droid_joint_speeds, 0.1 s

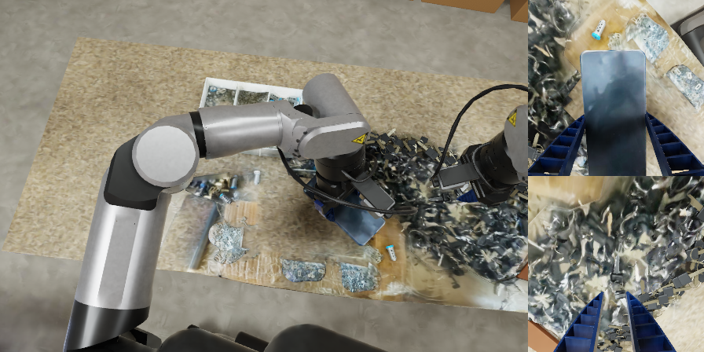R joints -102 -49 97 -43 67 -83 -16, 519 -273 81, 0 0 -100, 87 50 0, 28. L joints -105 37 -87 -69 -57 -72 -24, 398 -38 91, -16 -30 -94, -89 45 0, 72. Camera 129 62 845, 34 10 -94, 33 -94 2

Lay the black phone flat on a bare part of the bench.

[0.00, 0.00, 0.00, 0.00, 0.00, 0.00, 0.00, 0.73, -0.10, 0.02, 0.04, 0.05, 0.06, -0.12, -0.01, 0.70]
